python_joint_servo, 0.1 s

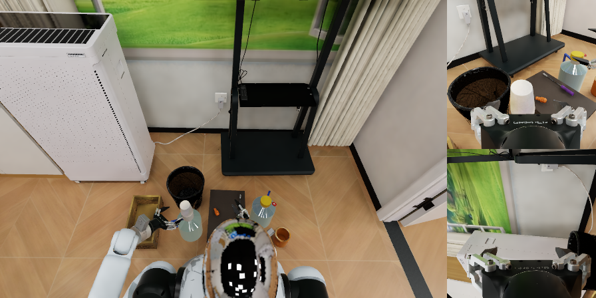R joints -81 79 16 87 85 -19 -35, 460 -22 409, 79 57 22, 20 9 -98, 102. L joints 104 -49 -52 -117 -26 21 38, 386 268 409, 66 -52 -54, -62 -78 -1, 94. Camera -104 36 1549, 63 0 -78, 4 -100 2
right.servo_j([-1.414, 1.387, 0.274, 1.518, 1.490, -0.334, -0.618])
right.gripper.move(0.102)
left.servo_j([1.813, -0.854, -0.913, -2.048, -0.448, 0.371, 0.665])
left.gripper.move(0.094)

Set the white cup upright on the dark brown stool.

right.servo_j([-1.411, 1.387, 0.271, 1.520, 1.490, -0.330, -0.614])
left.servo_j([1.812, -0.854, -0.912, -2.048, -0.448, 0.371, 0.665])
